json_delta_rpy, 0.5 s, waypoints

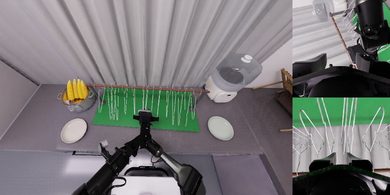R 445 -9 224, 91 -5 -40, 8 100 4, 21. L 218 31 421, 74 -59 -32, -9 39 -92, 60. Camera 150 -9 865, 53 0 -85, 0 -100 0

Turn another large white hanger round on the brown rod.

{"right": {"position": {"x": 22.6, "y": 9.4, "z": -65.3}, "rotation": {"roll": -1.6, "pitch": 3.9, "yaw": -0.7}, "grip": 0.25}, "left": {"position": {"x": 0.0, "y": 0.2, "z": -0.3}, "rotation": {"roll": 0.0, "pitch": 0.0, "yaw": 0.1}, "grip": 0.70}}
